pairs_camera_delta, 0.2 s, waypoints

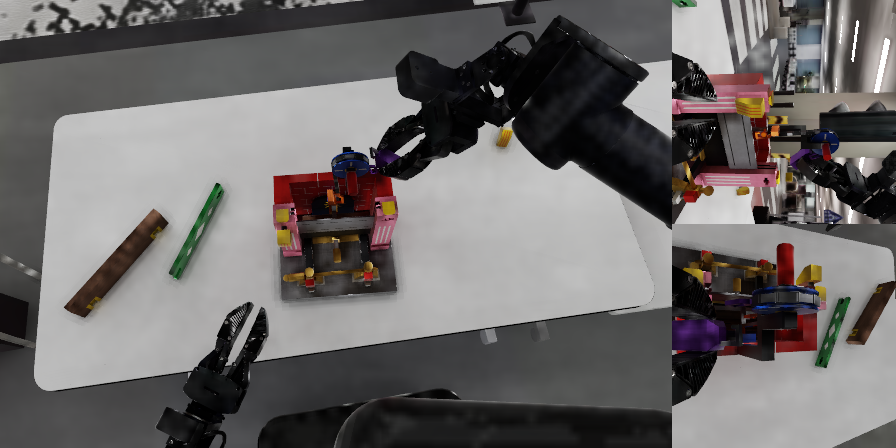R 85 -103 765, -56 33 76, -7 -93 35, 26. L -132 144 771, 40 -86 33, 92 38 -13, 16. Camera 925, 0 -36 -93

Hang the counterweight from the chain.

R: position x=-5 y=+5 z=+4 rotation rx=-0.1 ry=+0.3 rz=+0.1 grip=-26 | L: position x=+0 y=+0 z=+0 grip=-1
